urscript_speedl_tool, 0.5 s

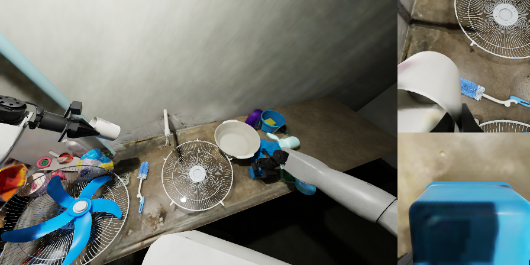R 383 783 291, -21 98 -3, -14 0 99, 70. L -420 399 310, 58 78 23, 40 -3 -91, 6. Base. Head 15 52. Camera 811, 0 79 61, 100 0 0

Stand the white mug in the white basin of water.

speedl(in_tool([0.000, 0.000, 0.000, 0.00, 0.00, 0.00]), a=5) # right
rq_move(172) # right
speedl(in_tool([0.095, 0.022, 0.057, -0.05, 0.08, 0.08]), a=5) # left
rq_move(255) # left
set_base([0.000, 0.000, 0.000])
set_head([0.00, 0.00])
